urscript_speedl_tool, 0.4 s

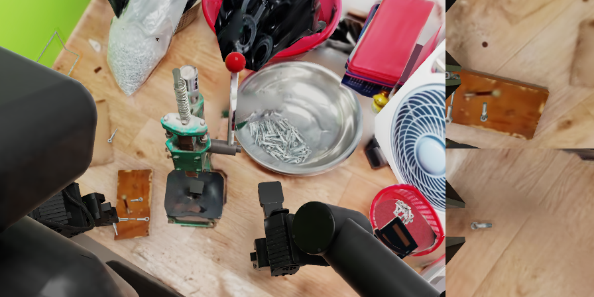R 103 908 164, 0 100 0, 99 0 10, 34. L -251 904 262, 25 95 17, 92 -29 28, 9. Camera 947, 0 90 43, 100 0 0

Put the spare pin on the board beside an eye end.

speedl(in_tool([0.000, 0.002, 0.001, -0.01, 0.01, -0.02]), a=5) # right
rq_move(173) # right
speedl(in_tool([-0.012, 0.001, -0.004, 0.10, -0.11, -0.73]), a=5) # left
rq_move(255) # left
